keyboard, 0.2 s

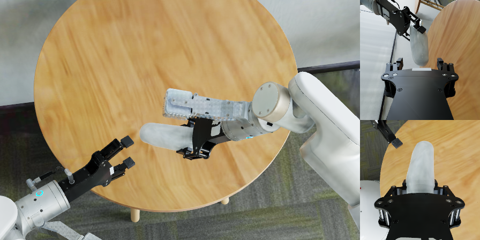R 12 932 300, -58 81 8, 12 -1 99, 39. L -102 928 269, 79 18 59, -4 97 -25, 68. Camera 1056, 0 94 34, 100 0 0

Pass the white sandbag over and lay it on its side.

R> x19 L> d21 f4 w11
